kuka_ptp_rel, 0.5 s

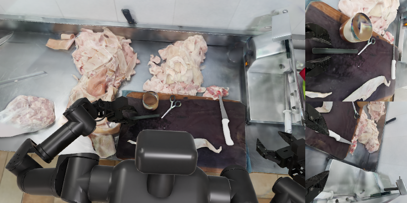R joints 34 -9 -60 -139 -6 42 73, 274 -446 198, 77 31 -57, 38 -92 2, 95. L joints -1 56 -23 -126 12 38 -49, 342 123 58, 14 -66 -74, -98 -20 0, 34. Camera -24 22 1250, 36 2 -93, 8 -100 1

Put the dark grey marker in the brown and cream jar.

L: PTP_REL {A1 0.00, A2 -0.37, A3 -0.65, A4 1.05, A5 -0.54, A6 -0.96, A7 0.17}
L: GRIP(33.1)
